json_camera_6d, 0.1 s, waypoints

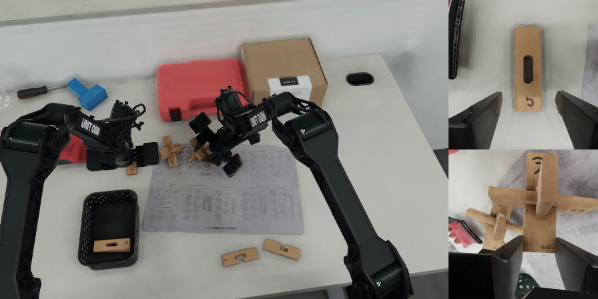R -68 13 1060, -63 36 69, 60 78 15, 28. L -271 39 1072, -4 26 97, 99 -10 7, 46. Camera 949, 0 -56 -83
{"right": {"position": [-0.068, 0.013, 1.060], "rotation": [0.482, -0.510, 0.712, 0.604, 0.782, 0.151], "gripper": 0.028}, "left": {"position": [-0.271, 0.039, 1.072], "rotation": [-0.110, -0.962, 0.249, 0.993, -0.096, 0.068], "gripper": 0.046}}

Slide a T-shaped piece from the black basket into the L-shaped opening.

{"right": {"position": [-0.067, 0.014, 1.062], "rotation": [0.487, -0.504, 0.713, 0.601, 0.786, 0.145], "gripper": 0.000}, "left": {"position": [-0.271, 0.039, 1.073], "rotation": [-0.110, -0.962, 0.250, 0.993, -0.096, 0.069], "gripper": 0.046}}
